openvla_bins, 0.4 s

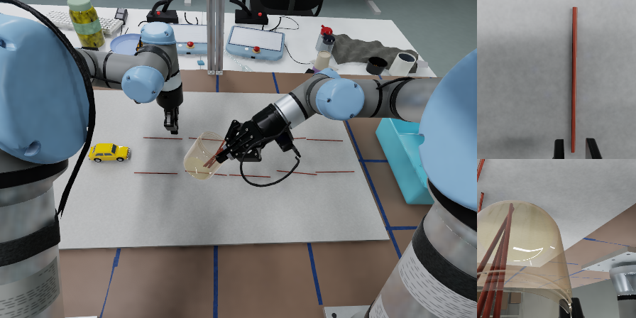R -41 -3 687, -82 57 12, 43 73 -54, 4. L -201 -95 885, -7 61 79, -2 -79 61, 18. Camera 711, 7 -61 -79

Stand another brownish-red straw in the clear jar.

128 128 128 128 128 128 0 132 135 138 128 128 128 53
